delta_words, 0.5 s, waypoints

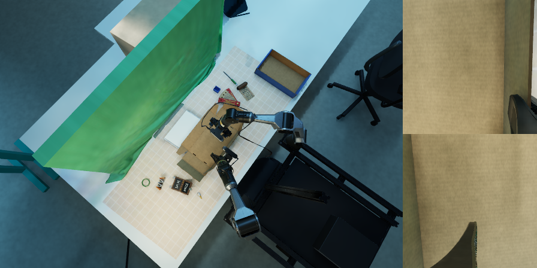R 96 1104 250, -25 96 -14, -77 -11 63, 76. L 117 1133 90, 0 95 33, 78 20 -59, 2. Camera 1218, 0 98 21, 100 0 0

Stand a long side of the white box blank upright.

R right 0 tipaway 0 open 1 L right 53 down 16 near 29 tipnear 4 tipright 4 close 2
